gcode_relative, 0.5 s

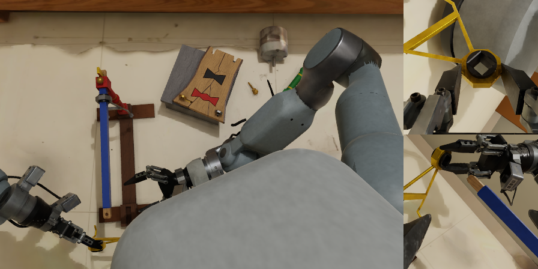R 198 163 284, 7 100 -2, 67 -3 74, 101. L 130 288 280, -67 -40 -62, -39 -52 76, 40. Camera 93 13 1203, 20 -9 -98, -41 -91 0

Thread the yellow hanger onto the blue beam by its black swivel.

T1 G91 G1 X0.0 Y0.0 Z0.0 A0.0 B0.0 C0.0 S101.3
T2 G91 G1 X15.7 Y-30.9 Z13.5 A6.2 B5.6 C3.1 S0.0
